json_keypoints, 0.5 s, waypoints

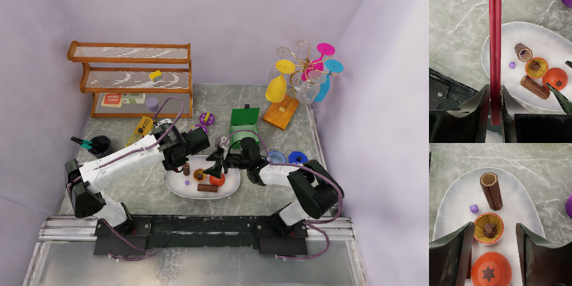R 227 -8 105, 14 96 -23, 98 -17 -11, 51. L 186 116 211, 44 25 -86, 47 -88 -2, 11. Camera -156 5 976, 48 -4 -87, 0 -100 5
{"right": {"points": [210.1, -123.5, 132.8, 192.0, -2.0, 109.3, 261.7, -13.9, 101.3]}, "left": {"points": [133.8, 85.7, 314.4, 193.6, 102.0, 210.5, 179.0, 129.4, 211.1]}}

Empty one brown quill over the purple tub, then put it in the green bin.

{"right": {"points": [223.3, -90.2, 104.8, 188.9, 28.6, 85.1, 260.5, 27.7, 84.8]}, "left": {"points": [146.3, 104.2, 331.5, 206.3, 129.7, 230.2, 195.8, 146.7, 230.3]}}
